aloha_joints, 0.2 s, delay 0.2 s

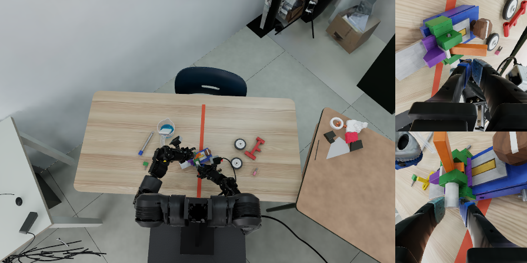R joints -9 13 -24 73 42 22 -14, 236 0 60, 54 69 -48, 32 -70 -64, 15. L joints -13 -18 22 79 -70 21 65, 276 29 110, 14 -66 -74, 22 -71 67, 0. Camera -41 -6 1324, 35 1 -94, 2 -100 -1
[-0.235, -0.310, 0.375, 1.384, -1.228, 0.365, 1.137, 0.00, -0.153, 0.234, -0.420, 1.272, 0.741, 0.378, -0.247, 0.16]

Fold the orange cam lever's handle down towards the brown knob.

[-0.236, -0.274, 0.354, 1.373, -1.176, 0.347, 1.146, 0.00, -0.153, 0.234, -0.420, 1.272, 0.741, 0.378, -0.247, 0.00]
